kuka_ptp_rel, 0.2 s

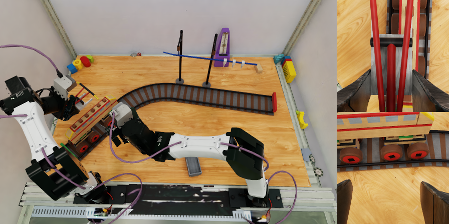R joints 75 112 83 12 28 8, 220 222 187, 67 70 -27, 72 -69 0, 73. L joints 37 77 77 -68 45 68, 277 397 223, 64 -41 -65, -60 -79 -10, 42. Camera -178 10 953, 51 3 -86, 2 -100 -2

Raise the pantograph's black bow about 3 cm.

R: GRIP(71.8)
L: PTP_REL {A1 1.12, A2 -1.72, A3 -2.66, A4 -0.30, A5 0.71, A6 1.74}
L: GRIP(29.0)
